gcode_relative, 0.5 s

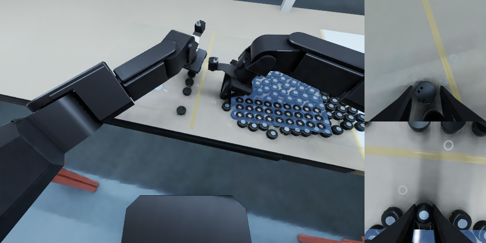R 556 -114 12, 7 33 -94, 99 -16 1, 24. L 684 -20 17, 50 -28 -82, -49 -87 0, 39. Base. Camera 217 24 422, 50 0 -87, 0 -100 0

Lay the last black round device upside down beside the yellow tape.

T1 G91 G1 X1.4 Y18.0 Z35.1 A9.6 B-2.2 C-1.1 S13.9
T2 G91 G1 X-13.5 Y-12.5 Z36.6 A-8.5 B5.4 C-1.4 S54.2
